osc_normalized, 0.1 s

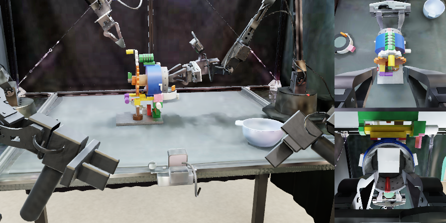R 64 -31 149, -3 99 -11, -100 -3 0, 42. L 65 123 262, 0 -58 -81, -100 -1 0, 44. Camera -1022 106 369, 95 -11 -30, -12 -99 0

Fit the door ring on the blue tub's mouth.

[0.001, -0.032, -0.004, 0.000, 0.000, 0.000, -0.37, 0.000, 0.000, 0.000, 0.000, 0.000, 0.000, -0.45]
